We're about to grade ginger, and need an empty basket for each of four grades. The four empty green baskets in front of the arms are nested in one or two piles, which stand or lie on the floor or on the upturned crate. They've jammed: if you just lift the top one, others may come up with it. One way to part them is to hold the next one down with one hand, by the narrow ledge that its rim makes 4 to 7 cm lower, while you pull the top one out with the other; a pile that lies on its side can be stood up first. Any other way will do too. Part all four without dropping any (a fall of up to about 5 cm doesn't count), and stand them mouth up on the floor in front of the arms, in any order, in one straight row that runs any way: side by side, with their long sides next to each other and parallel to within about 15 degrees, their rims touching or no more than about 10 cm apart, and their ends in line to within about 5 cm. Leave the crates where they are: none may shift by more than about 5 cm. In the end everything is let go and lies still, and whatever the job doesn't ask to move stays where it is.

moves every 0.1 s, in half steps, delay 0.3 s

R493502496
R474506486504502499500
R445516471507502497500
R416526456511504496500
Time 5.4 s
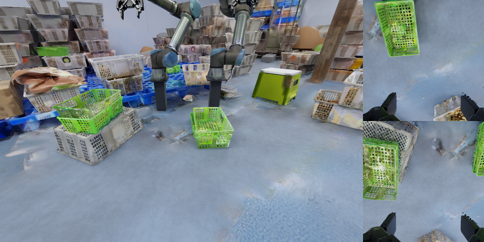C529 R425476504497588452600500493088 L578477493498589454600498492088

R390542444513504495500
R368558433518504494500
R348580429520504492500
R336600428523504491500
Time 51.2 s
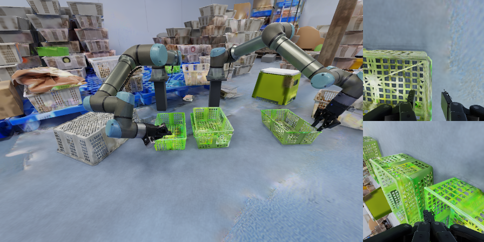C529 R493618425567548556437577510000 L688621439476596514502515401039

R704530522
R613518519
R539510509
R531510509
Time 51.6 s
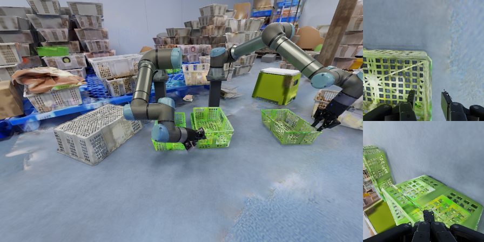C529 R536624427569547555438578512000 L688621439476596514502515401039

R500506502
R498506502
R498506502
R498504502
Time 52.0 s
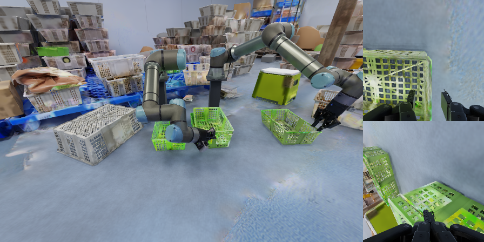C529 R541624428569547555438578512000 L688621439476596514502515401039

hold
L482498490
L429494461503502497500
L352486428504502493500
L275480406507504489500
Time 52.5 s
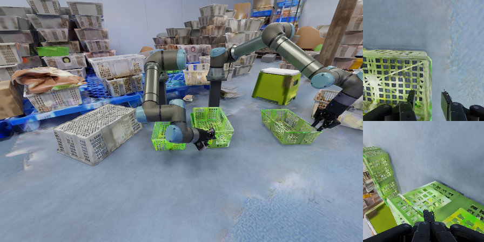C529 R541625428569547555438578512000 L688621439476596514502515401039

L213474408505502485500
L304482443502502490500
L283480463501502488500
L238478482501504486500
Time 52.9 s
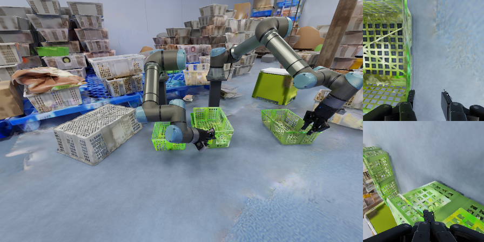C529 R540625428569547555438578512000 L651618424482597518501518402039

L267480486501504488500
L282478512498502489500
L266480537496502489500
L293480535498502489500
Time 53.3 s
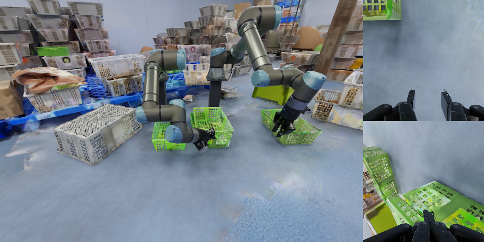C529 R540625428569547555438578512000 L606614419490598519501519402039

L330484545498502491500
L341486558497500493500
L317482573495502493500
L396488550495500495500
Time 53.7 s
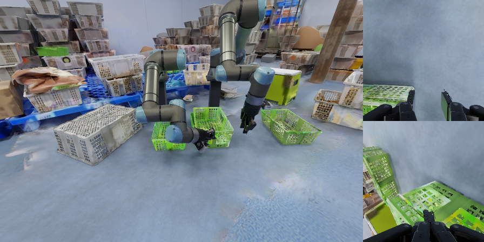C529 R540625428569547555438578512000 L574611425496598517501517402039

L456496523
L491500504
hold
hold
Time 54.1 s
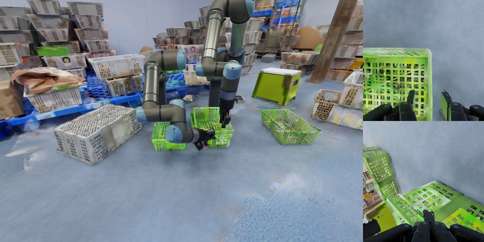C529 R540625428569547555438578512000 L549609435500599515501515401039

hold
L502512498
L504524499
L504524499
L504522501
L504522501
L504524501
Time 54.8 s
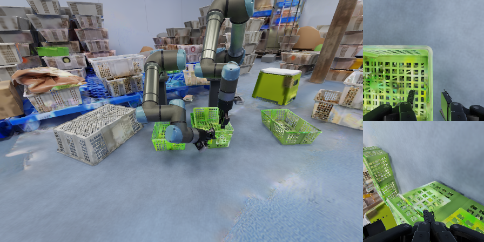C529 R540625428569547555438578512000 L550611435500599515501515401039

L504524501
L504522501502500500500
L504522501
L502516500
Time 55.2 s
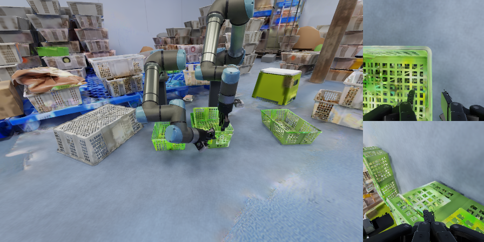C529 R540625428569547555438578512000 L550615435500599514501514401039

L502516500
L502516500
L502518502
L502516502
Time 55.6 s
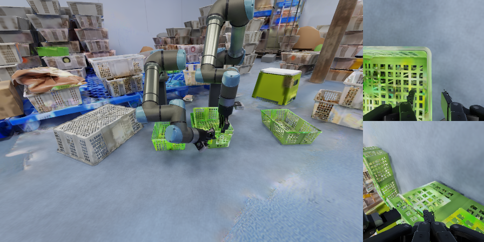C529 R540625428569547555438578512000 L550618435500599515501515401039

L502514502
L502514502
L502512502
L502512502
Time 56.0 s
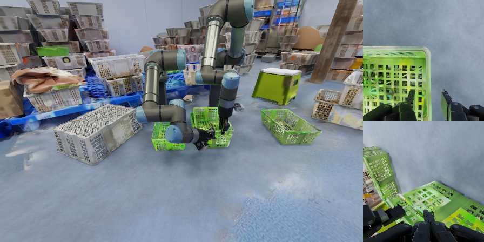C529 R540625428569547555438578512000 L550620435500599515501515401039

L502510502
L502510502
L502508502
L501510504
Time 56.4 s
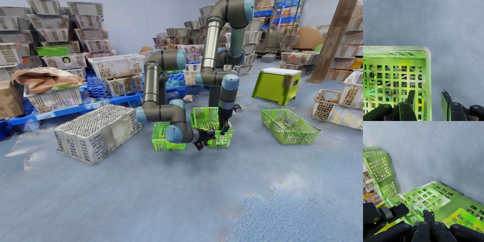C529 R540625428569547555438578512000 L550621435500599515501515401039

L501510504
L501510504
L501510504
L501510504
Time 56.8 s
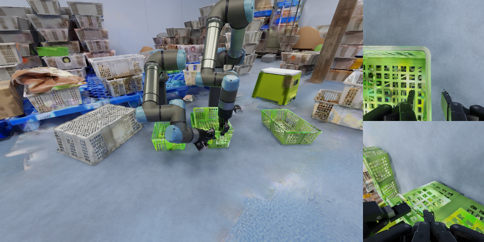C529 R540625428569547555438578512000 L550622435500599515501515401039

L499510504
L500510502
L500510502
L502508502
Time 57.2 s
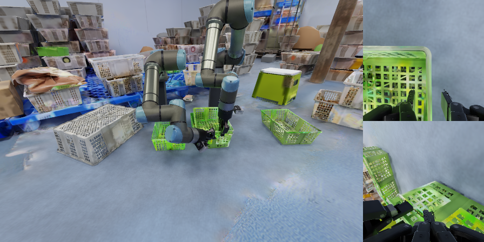C529 R540625428569547555438578512000 L551623436500599515501515401039

L500506502
L500506502502500500461
L502506502502500500461
L502504502500500500462
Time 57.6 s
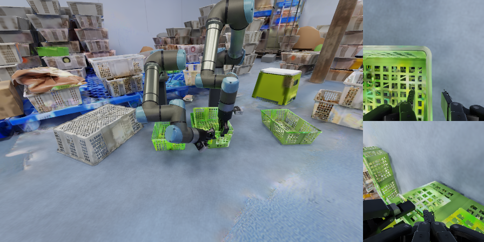C529 R540625428569547555438578512000 L550624436500599515501515401039

L502502502500500500479
L500502502500500500493
L500502500500500498493
L500500500500500500493
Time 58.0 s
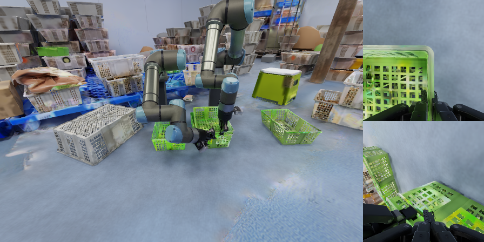C529 R540625428569547555438578512000 L550625436499599515501515401007

hold
hold
hold
hold
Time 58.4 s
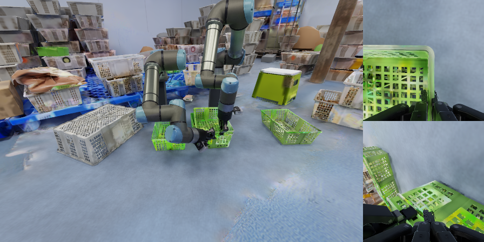C529 R540625428569547555438578512000 L550625436500599515501515401007

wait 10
R503496505
R506490510500498500500
R508486512
R508484510
R506488510498498500500
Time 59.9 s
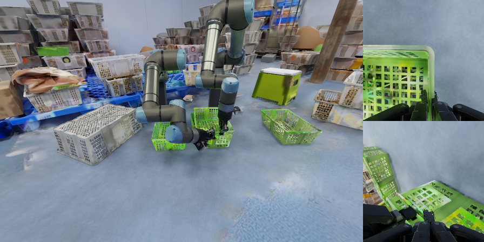C529 R540625430569546556438578512000 L550625436500599515501515401007

R505490507
R503492507
R502494509
R503494505
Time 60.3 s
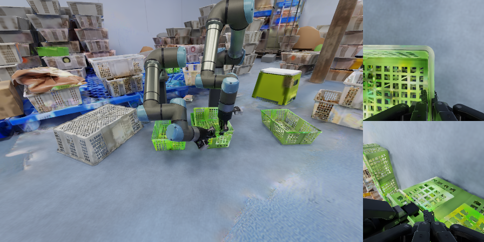C529 R541624432569546556438578511000 L550625436500599515501515401007

R503494505
R503494505
R503494507
R501494504
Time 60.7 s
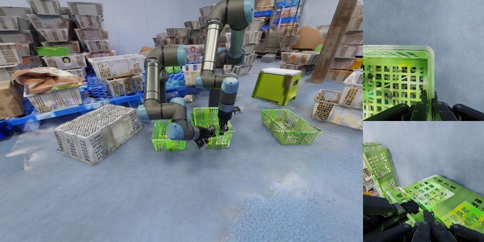C529 R541624433568546556438578511000 L550625436500599515501515401007

R502494502
R502496502
R502498500
R502500500
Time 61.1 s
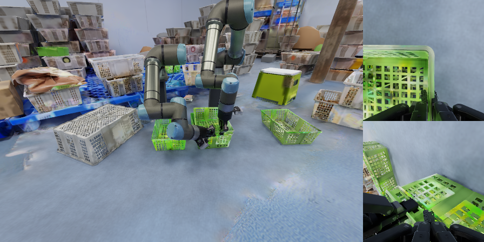C529 R541624434568546556438578511000 L550625436500599516501516401007

R502502500
R502504502
R502506502
R502506502
R502508502
R502506502
R502506502
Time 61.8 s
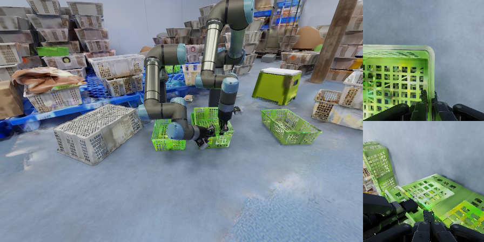C529 R541625434569547556438578511000 L550625436500599515501515401007

R502504502
R502504502
R502502502
hold
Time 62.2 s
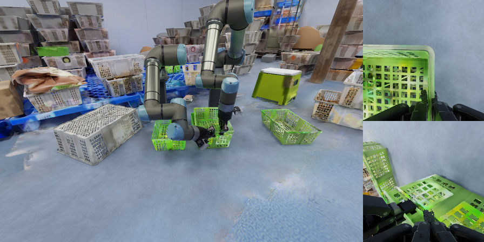C529 R541626434569547556438578511000 L550625436500599515501515401007

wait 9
R502504502 L500498500
R502508502 L500496500
R502506502 L500494500
L500492498
L500490498
L500488498
L498488498
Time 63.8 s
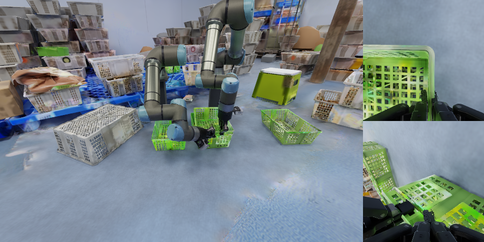C529 R542626434568547556438578511000 L551625436500599516501516401007

L500488498
L500490498
L502488498
R498504502 L502488498
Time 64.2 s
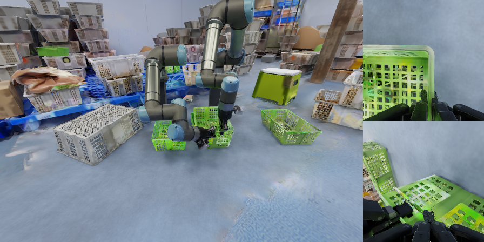C529 R542626434569546556438578511000 L550623436500599516501516401007

R498504502 L502488498
R498504502 L502488498
R498504502 L502486498
R498504502 L502486500
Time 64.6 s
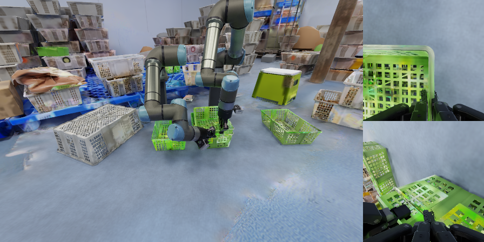C529 R542626434569546556438578511000 L550622436500599516501516401007

R500500500 L500500500
R500500500 L500500500
L500510498
L500508500
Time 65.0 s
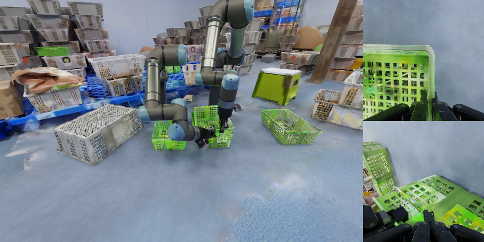C529 R542626434569546556438578511000 L550621436500599515501515401007

L500508500
L500500502
L500498502
L499494504
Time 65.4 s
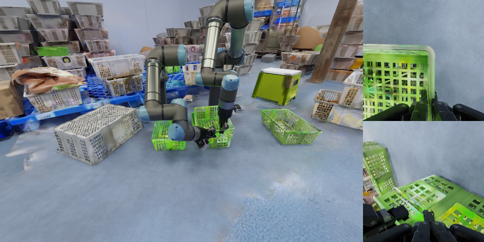C529 R542626434568547556438578511000 L550622436500599515501515401007

L499490504
L500486502
L498484502
L498482500
L498482500
L500500500
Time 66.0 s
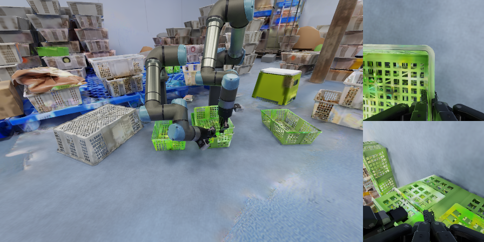C529 R542626435568546556438578511000 L550620436500599516501516401007

R499500496 L500500500
R497502497 L500518498
L502514502
L499508504
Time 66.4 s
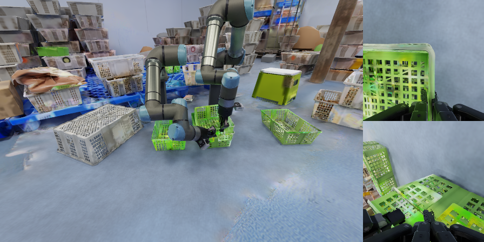C529 R543626435568546556438578511000 L550619436500599515501515401007

L497498505
L499494506
L499490506
L499488504
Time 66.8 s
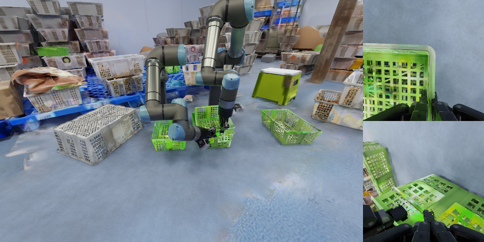C529 R543626434568547556438578511000 L551621436500599515501515401007

L500486502
L499486504
L499486504
L499490504
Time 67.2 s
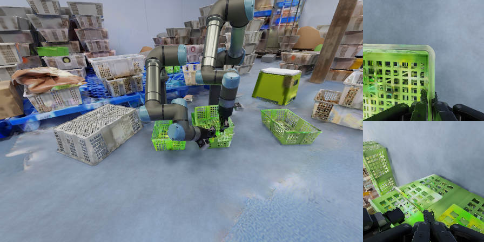C529 R542626435568547556438578511000 L551619436500599515501515401007

L500496502
hold
hold
R495496493 L500490502
